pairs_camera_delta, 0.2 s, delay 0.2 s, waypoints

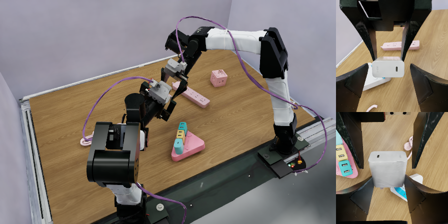R -7 -65 985, -57 82 0, -82 -56 12, 52. L -17 -56 954, 52 -63 58, 82 56 -12, 78. Camera 837, 1 -70 -71

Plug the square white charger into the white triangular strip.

R: position x=+0 y=+0 z=-1 rotation rx=-0.1 ry=-0.2 rz=-0.6 grip=-13 | L: position x=+0 y=+1 z=+0 rotation rx=+0.3 ry=+0.2 rz=-0.3 grip=-39
